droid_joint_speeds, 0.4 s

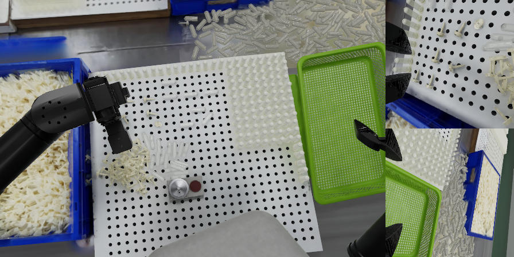R joints 4 -7 -47 -130 32 48 92, 375 -445 203, 76 30 -58, 36 -93 -1, 92. L joints -59 51 -69 -101 -47 -24 -76, 503 212 117, 33 8 -94, -25 97 -1, 29. Camera 188 20 998, 22 -2 -97, -9 -100 0

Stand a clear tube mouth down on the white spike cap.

[0.00, 0.00, 0.00, 0.00, 0.00, 0.00, 0.00, 0.00, -0.01, 0.02, -0.03, -0.01, 0.00, 0.02, 0.02, 0.67]
